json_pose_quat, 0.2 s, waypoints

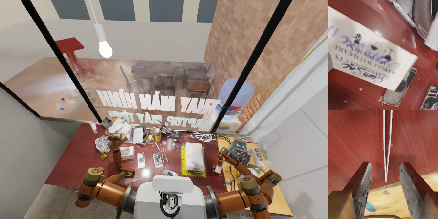R 274 -483 44, -14 -24 -96, 87 -49 0, 22. L 422 451 209, 26 -2 -97, 61 -77 18, 84. Camera -105 32 1312, 67 3 -74, 5 -100 1
{"right": {"position": [0.274, -0.483, 0.044], "rotation": [0.069, 0.854, 0.502, -0.120], "gripper": 0.022}, "left": {"position": [0.422, 0.451, 0.209], "rotation": [0.054, 0.934, 0.334, 0.119], "gripper": 0.084}}

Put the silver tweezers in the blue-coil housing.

{"right": {"position": [0.277, -0.485, 0.033], "rotation": [0.067, 0.853, 0.505, -0.112]}, "left": {"gripper": 0.083}}
